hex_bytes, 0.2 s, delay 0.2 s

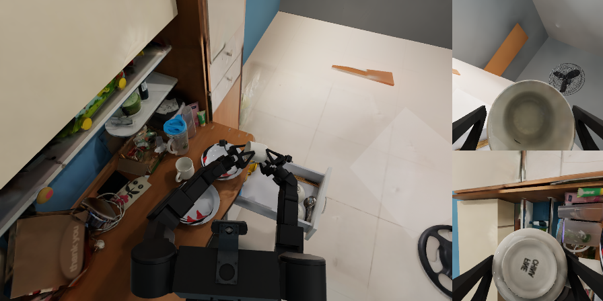R 171 1017 680, -64 -37 67, -33 92 19, 81. L 104 991 688, 87 -28 41, 17 -61 -78, 99. Camera 1199, 0 82 57, 100 0 0

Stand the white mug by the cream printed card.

8028077FF7F880280598A8037F57FC8008008008A7
